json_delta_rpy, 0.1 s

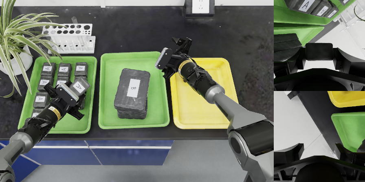R 532 -101 189, 84 34 -42, -54 45 -71, 81. L 376 245 150, 84 -29 -45, 51 69 51, 53. Camera -25 6 896, 48 1 -88, 2 -100 -1

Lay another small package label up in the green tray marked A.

{"right": {"position": {"x": 3.2, "y": -11.3, "z": -4.7}, "rotation": {"roll": 1.6, "pitch": 2.1, "yaw": -3.0}, "grip": 0.95}, "left": {"position": {"x": -6.0, "y": 8.1, "z": -4.0}, "rotation": {"roll": -2.0, "pitch": 1.6, "yaw": 2.8}, "grip": 0.14}}
